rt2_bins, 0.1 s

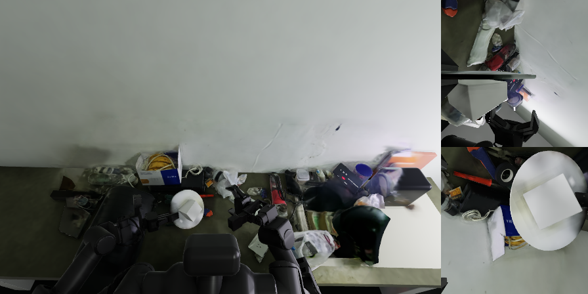R 377 -56 315, 58 69 -44, 49 13 86, 107. L 309 171 267, 39 -90 -20, -67 -43 60, 9. Camera -118 -17 1206, 67 -1 -74, 1 -100 2

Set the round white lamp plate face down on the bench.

0 117 146 127 121 117 144 0 128 128 128 128 128 128 255
